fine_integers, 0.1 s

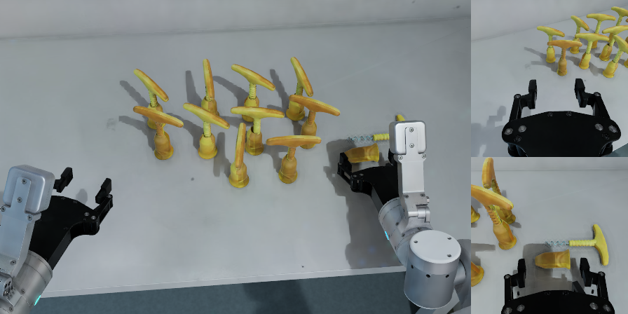R 649 -221 45, 89 10 -44, 11 -99 0, 70. L 535 189 167, 91 -28 -29, -30 -95 -1, 47. Camera 149 1 870, 52 -1 -85, -1 -100 1
64856,-22122,4478,-26108,-1514,-16341,6961,53542,18868,16707,23615,-3721,17603,4718

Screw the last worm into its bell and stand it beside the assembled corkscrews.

66650,-21828,2521,-25959,-1657,-16267,7016,53300,17526,15495,22395,-5319,17499,4780
